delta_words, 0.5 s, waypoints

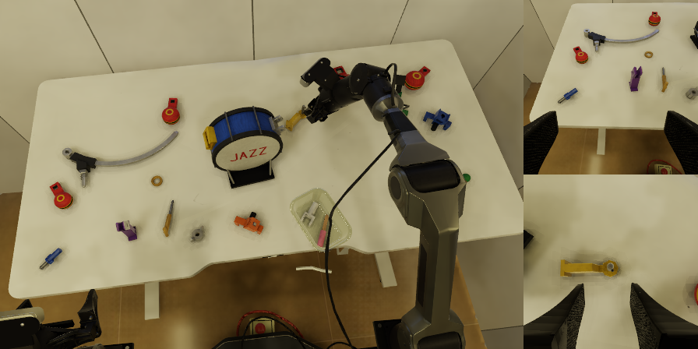R 127 793 563, -37 87 33, 65 -1 76, 43. L -338 665 80, -14 59 80, 99 2 16, 100. Camera 868, 0 90 43, 100 1 0

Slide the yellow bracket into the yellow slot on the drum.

R left 16 down 45 away 22 tipnear 1 ccw 1 tipleft 1 close 26
